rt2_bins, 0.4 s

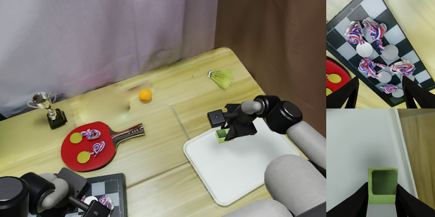R 315 -270 50, 6 34 -94, 99 -16 1, 32. L 255 200 155, 0 1 -100, -64 77 0, 57. Camera 19 72 825, 50 -22 -84, -40 -92 0

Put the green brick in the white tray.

0 129 128 117 128 127 127 99 128 128 128 128 128 128 91
